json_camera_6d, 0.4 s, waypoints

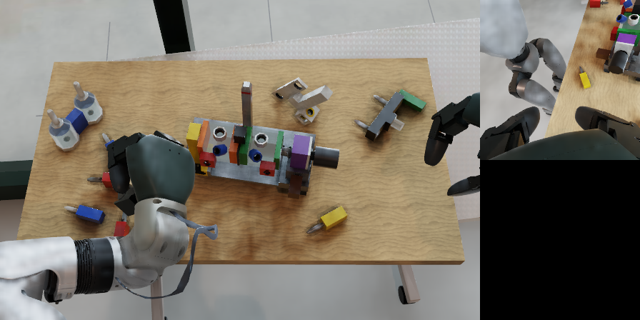R 237 14 628, -61 65 45, -28 -71 65, 39, tips -27 53 125, -25 99 122, -53 37 50. L -139 18 716, -55 9 83, 34 -88 32, 31, tips 19 61 120, 21 99 117, 49 35 46. Camera 803, -3 -46 -89
{"right": {"position": [0.237, 0.014, 0.628], "rotation": [-0.741, -0.275, -0.612, -0.276, -0.707, 0.651], "gripper": 0.039, "thumb": [-0.027, 0.053, 0.125], "index": [-0.025, 0.099, 0.122], "middle": [-0.053, 0.037, 0.050]}, "left": {"position": [-0.139, 0.018, 0.716], "rotation": [-0.763, -0.462, -0.452, 0.345, -0.882, 0.321], "gripper": 0.031, "thumb": [0.019, 0.061, 0.120], "index": [0.021, 0.099, 0.117], "middle": [0.049, 0.035, 0.046]}}

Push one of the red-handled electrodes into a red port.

{"right": {"position": [0.242, 0.008, 0.613], "rotation": [-0.746, -0.133, -0.652, -0.348, -0.758, 0.552], "gripper": 0.045, "thumb": [-0.027, 0.054, 0.125], "index": [-0.025, 0.098, 0.122], "middle": [-0.053, 0.037, 0.050]}, "left": {"position": [-0.161, 0.022, 0.766], "rotation": [-0.727, -0.339, -0.597, 0.059, -0.897, 0.438], "gripper": 0.038, "thumb": [0.019, 0.061, 0.120], "index": [0.021, 0.099, 0.117], "middle": [0.049, 0.035, 0.046]}}
